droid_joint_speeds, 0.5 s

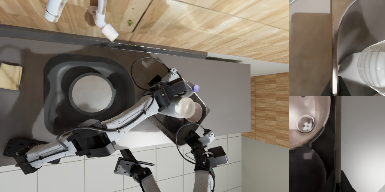R joints -46 85 46 -19 -15 -19, 276 -452 89, 55 -19 -81, -38 -93 -4, 4. L joints -43 145 133 -45 -8 -18, 469 -179 84, 49 -27 -83, -40 -91 6, 4. Camera 290 100 719, 12 -33 -94, 31 -88 35

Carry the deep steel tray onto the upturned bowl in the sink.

[0.05, -0.15, 0.08, -0.23, 0.05, 0.06, 1.00, 0.02, -0.08, 0.03, -0.12, 0.01, 0.02, 1.00]
